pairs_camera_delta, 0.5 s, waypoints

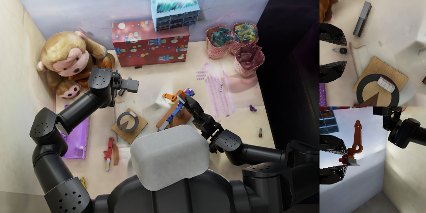R 97 -36 1007, -58 -72 -40, 42 16 -89, 25. L -223 -30 1292, -3 37 93, -13 92 -37, 37. Camera 1266, -2 -35 -93

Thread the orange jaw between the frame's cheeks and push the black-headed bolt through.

R: position x=+0 y=+0 z=+0 rotation rx=+0.0 ry=+0.0 rz=+0.0 grip=-25 | L: position x=-18 y=-5 z=+10 rotation rx=+2.5 ry=-6.0 rz=+5.1 grip=+1
